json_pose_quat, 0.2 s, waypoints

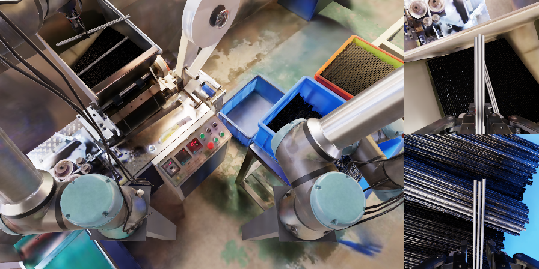R 254 -457 267, 9 19 -98, -89 45 0, 30. L 595 452 570, 2 -4 -100, 90 44 0, 13. Camera -100 17 1191, 43 2 -90, 1 -100 -2
{"right": {"position": [0.254, -0.457, 0.267], "rotation": [0.091, -0.521, 0.847, 0.057], "gripper": 0.030}, "left": {"position": [0.595, 0.452, 0.570], "rotation": [0.021, 0.527, 0.850, -0.013], "gripper": 0.013}}

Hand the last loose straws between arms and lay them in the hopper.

{"right": {"position": [0.253, -0.457, 0.250], "rotation": [0.090, -0.520, 0.847, 0.055]}, "left": {"position": [0.600, 0.467, 0.571], "rotation": [0.022, 0.526, 0.850, -0.013]}}
